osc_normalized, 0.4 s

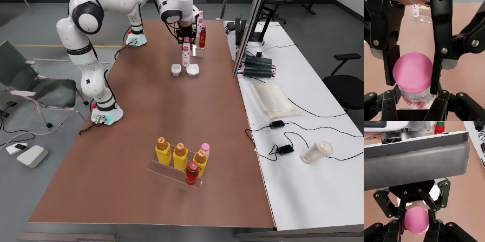R 529 -134 380, 6 52 -85, 99 -11 0, 39. L 529 -140 313, 3 -70 -71, -100 -4 -1, 56. Camera 534 -1246 930, -2 59 -80, 100 4 0

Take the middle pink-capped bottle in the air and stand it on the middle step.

[0.001, -0.010, -0.014, -0.004, 0.015, 0.002, -0.44, 0.000, -0.003, 0.006, -0.003, -0.003, 0.000, 0.06]
